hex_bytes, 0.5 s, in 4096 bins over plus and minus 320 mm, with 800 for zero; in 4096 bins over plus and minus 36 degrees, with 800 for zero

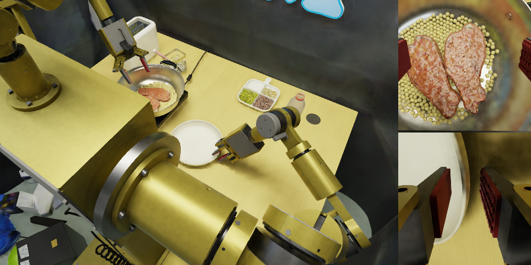R 72 830 493, -47 86 18, 67 48 -57, 23. L -224 664 735, 38 85 -37, -69 0 -73, 79. Camera 863, 0 81 58, 100 0 0

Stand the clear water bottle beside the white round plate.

7FC7E27A880B80C7FB936800800800800800800066
